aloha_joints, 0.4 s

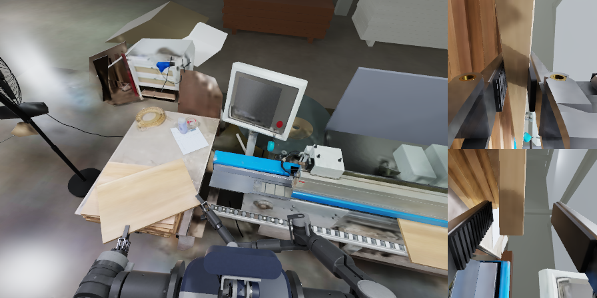R joints -47 103 -15 -69 -55 54 20, 485 206 157, 73 68 1, -1 0 100, 58. L joints 110 29 -19 -98 94 91 125, 286 538 153, 99 10 -1, 1 0 100, 15. Camera -54 42 1288, 63 3 -78, 8 -100 2
[1.920, 0.501, -0.325, -1.715, 1.646, 1.581, 2.190, 0.20, -0.813, 1.797, -0.265, -1.206, -0.966, 0.936, 0.345, 0.78]

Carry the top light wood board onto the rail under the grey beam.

[1.920, 0.501, -0.325, -1.715, 1.646, 1.581, 2.190, 0.00, -0.852, 1.810, -0.222, -1.190, -0.983, 0.913, 0.310, 0.80]
